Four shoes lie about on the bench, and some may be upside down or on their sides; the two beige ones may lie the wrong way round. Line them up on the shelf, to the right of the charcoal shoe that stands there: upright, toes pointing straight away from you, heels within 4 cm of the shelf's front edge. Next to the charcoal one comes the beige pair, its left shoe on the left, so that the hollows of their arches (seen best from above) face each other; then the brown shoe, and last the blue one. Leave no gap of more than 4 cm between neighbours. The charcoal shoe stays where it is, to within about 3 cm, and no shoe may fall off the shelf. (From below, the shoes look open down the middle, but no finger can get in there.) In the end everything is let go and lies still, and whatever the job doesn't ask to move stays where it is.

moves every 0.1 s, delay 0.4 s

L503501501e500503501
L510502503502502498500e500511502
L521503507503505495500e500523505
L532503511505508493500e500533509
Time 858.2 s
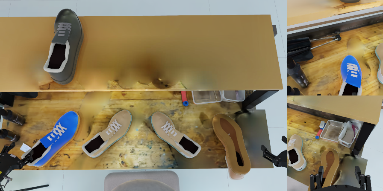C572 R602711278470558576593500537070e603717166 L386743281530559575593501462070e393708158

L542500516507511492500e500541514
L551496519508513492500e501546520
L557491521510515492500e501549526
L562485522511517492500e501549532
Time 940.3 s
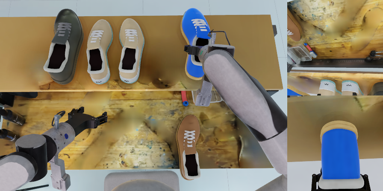C572 R543688351503582558400499507062e586648250 L460689300533577555406521527070e374668232

R501504498500499500514
R501503499500499500508
R501502500500500500507
hold
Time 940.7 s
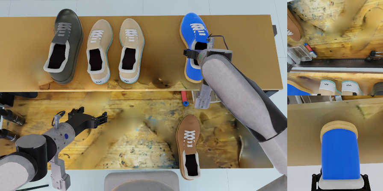C572 R543692350503582558400499507062e587649250 L460689300533577555406521527070e374668232

R500502500
R500502500
R500502500
R500496500
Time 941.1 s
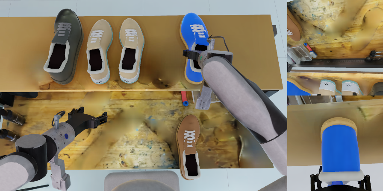C572 R543692350503581558400499506068e588649250 L460689300533577555406521527070e374668232

R500489500
R500485500
R499484500
R499485500
R500484500e491492496
R500484500e490491496
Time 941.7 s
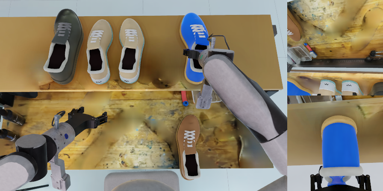C572 R543689350503582557400499506068e587648250 L460689300533577555406521527070e374668232

R501483501
R500484501
R501486500
R501492500
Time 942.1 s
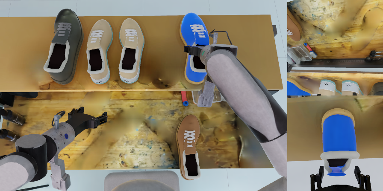C572 R543684350503582557400499506068e585646249 L460689300533577555406521527070e374668232

R501497500
hold
hold
R501499494e502499496
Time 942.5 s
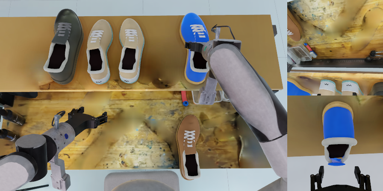C572 R543678350503582558400499506068e582644248 L460689300533577555406521527070e374668232

R501497477498500501500e512498486
R502496457497499503500e523499474
R502496447498497503500e529501467
R502497448499497502500e527503468
R501499463e518503478
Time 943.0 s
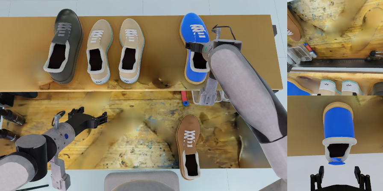C572 R543679346503583556400499507068e585644245 L460689300533577555406521527070e374668232

R501499484e508502491
R500499496
hold
hold
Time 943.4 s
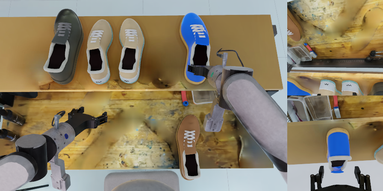C572 R543678328499584554400496504068e592644236 L460689300533577555406521527070e374668232

hold
R500510497497500500500e500501502
R500537488490499499500e504505504
R500572473481499498500e508510507
R501599453474499498500e512514509
R503610433469498498500e515518510
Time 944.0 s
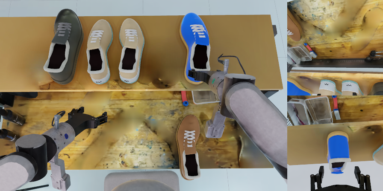C572 R543679326498584553400496503068e594646235 L460689300533577555406521527070e374668232

R503607415465498498500e515520510
R503594405465499499500e514519510
R504574406469499499500e513518507
R503550419475499499500e510515504
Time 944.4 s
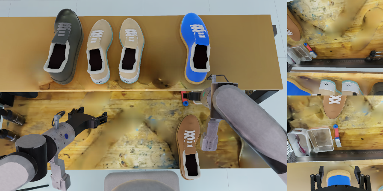C572 R543708312499596529400498503068e597649237 L460689300533577555406521527070e374668232

R502527447484499500500e506509503
R502511478494499500500e503504501
R500503495
hold
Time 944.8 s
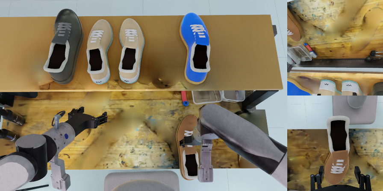C572 R543742276500599484400500501068e602656240 L460689300533577555406521527070e374668232

hold
hold
R501506500
R501512500499499500500
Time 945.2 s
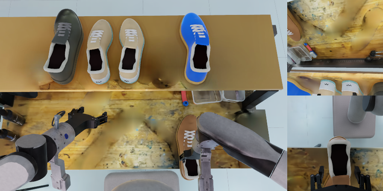C572 R543747266500597475400500500068e604658240 L460689300533577555406521527070e374668232

R501515499499498501500
R501515499e506515509
R501515498e506515509
R500516498
R499516498
R500512499
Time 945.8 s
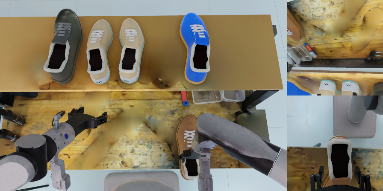C572 R544751267500597475400500498068e604659242 L460689300533577555406521527070e374668232

R500511498
R500512499
R501510498
R501506498e503509504
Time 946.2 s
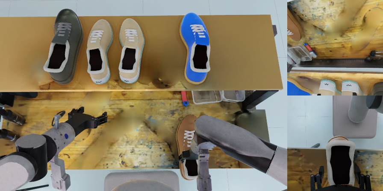C572 R544757267500597475400499498068e605664245 L460689300533577555406521527070e374668232

R500502499499501499460e503507503
R500501499499501500460
R500501499500500500460
R500501500500500500460
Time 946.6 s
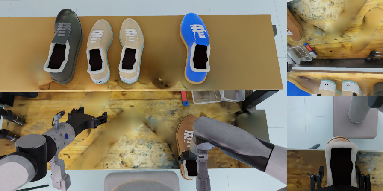C572 R544761267500597475400499498068e606665246 L460689300533577555406521527070e374668232

R500500500500500500460
R501497500
R501495500
R501495506501506500490
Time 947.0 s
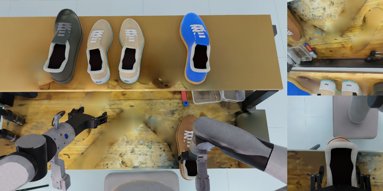C572 R543761267500597475400500499068e606667247 L460689300533577555406521527070e374668232

R501498513503512500490
R501499513503510500490
R501499513503510500490
R501499515504513500490
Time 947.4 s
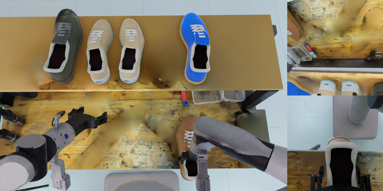C572 R544760267499597474400500502068e607667246 L460689300533577555406521527070e374668232

R501498512504511500490e507509495
R501498512504510500490e508510496
R501499514505512499490
R501500512504510499490
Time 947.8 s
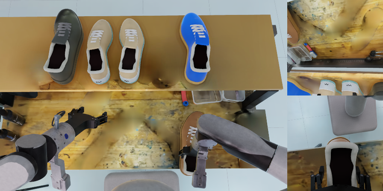C572 R544760271497598478401500516068e608667245 L460689300533577555406521527070e374668232

R501499513505510499490
R502499515506513498490
R502499512504509499490e504506498
R502499511505509498490e503506500
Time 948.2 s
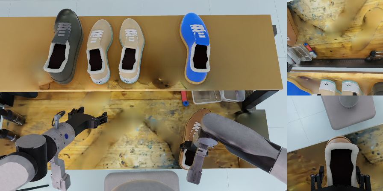C572 R545760276495599485405500532068e610670243 L460689300533577555406521527070e374668232

R501499514506512497490
R500499510505508498490
R501499511506508497490
R502499514507512496490
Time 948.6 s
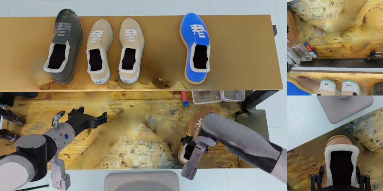C572 R546760281496600492411500545068e610670243 L460689300533577555406521527070e374668232

R501499510505508497490
R501499510506507496490
R502499514508511494490e492495509
R502498516509512492490e487492513
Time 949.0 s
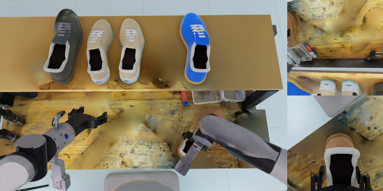C572 R547760286501600501420500560067e609669244 L460689300533577555406521527070e374668232

R502499514509511491490
R502500513509509490490
R501500512509509490490
R501500512509509489490
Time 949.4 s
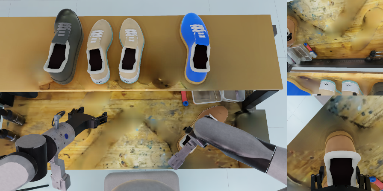C572 R548760290508599509429500570067e606667247 L460689300533577555406521527070e374668232

R502500511509508488490
R502500511509507487490e458482520
R502500511509506487490e453482519
R502494509506503491490
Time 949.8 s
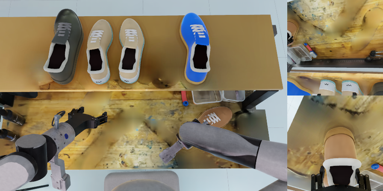C572 R549760295524595518440500580065e598662254 L460689300533577555406521527070e374668232

R502488508503501497490
R502484504
R502483503
R501483503e497484485
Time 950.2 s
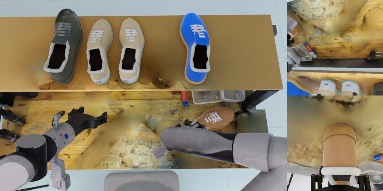C572 R550760298543587525448501586066e584656260 L460689300533577555406521527070e374668232

R501483503e495483485
R502481505
R501487504
R501493503
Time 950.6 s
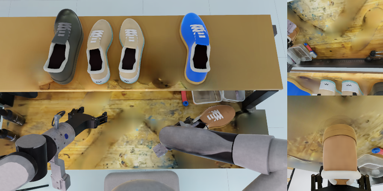C572 R551754298543587524449501586066e582652258 L460689300533577555406521527070e374668232

R500497502
R500498501
hold
hold
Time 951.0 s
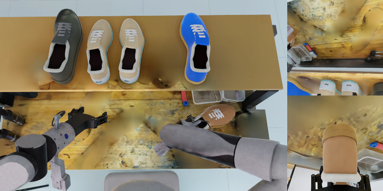C572 R551750299543587526448500586066e582648254 L460689300533577555406521527070e374668232

hold
hold
hold
hold
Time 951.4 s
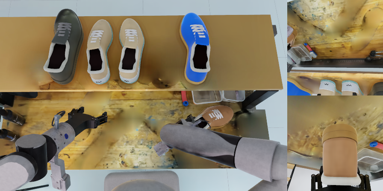C572 R551750299543587526448500586065e582648254 L460689300533577555406521527070e374668232

hold
R499499500499499500490e500500499
R495496499498496501490e502498496
R489492498496493503490e504496492
R484487496494489505490e506495488
R481482495493486505490e508494485
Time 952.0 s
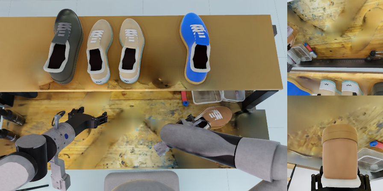C572 R551749299543587525449500586065e582648253 L460689300533577555406521527070e374668232

R479477494494484506490e509494483
R478474493494482506490e510494482
R479471492494480505490e510495481
R481469490495479504490e509495481
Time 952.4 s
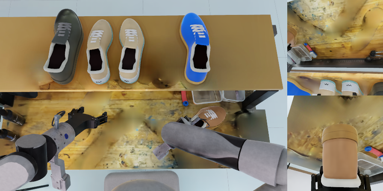C572 R545745297534591524436504577065e584646249 L460689300533577555406521527070e374668232

R483469489496479504490e510496480
R486470490497480503490e509497482
R489473491498482502490e508498484
R491477492499484501490e506498486
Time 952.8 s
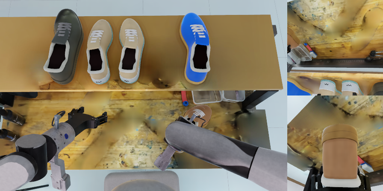C572 R537736294522595522419505559065e587644243 L460689300533577555406521527070e374668232

R494483494500488501490e505499489
R497489496500493501490e503500493
R499495498500497500490e502500497
hold
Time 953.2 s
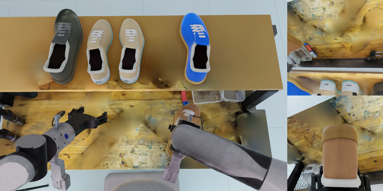C572 R532725290512597522406504534065e590643237 L460689300533577555406521527070e374668232

hold
hold
hold
R497497499500496501490e504503500
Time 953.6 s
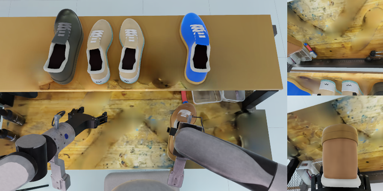C572 R531721288510597523403503525065e592643234 L460689300533577555406521527070e374668232

R488487495502488505490e514510498
R479474491505479511490e527520494
R475461485509471514490e536529490
R478451482514467515490e540537488
R486445481519466514490e540543486
R496446481521470511490e536546485
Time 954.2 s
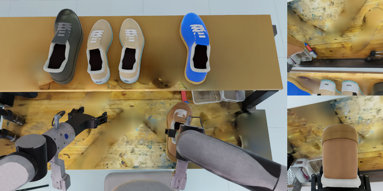C572 R527718287502597526401499513065e595646233 L460689300533577555406521527070e374668232

R504452482522476509490e528543486
R508463486519483506490e521536488
R507478491512491504490e512523492
R503491496505497502490e505510497
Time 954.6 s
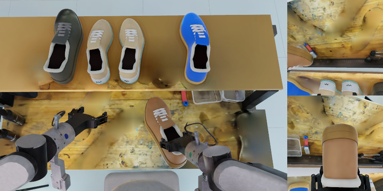C572 R520695279467585541410485460065e611662227 L460689300533577555406521527070e374668232

hold
hold
hold
hold
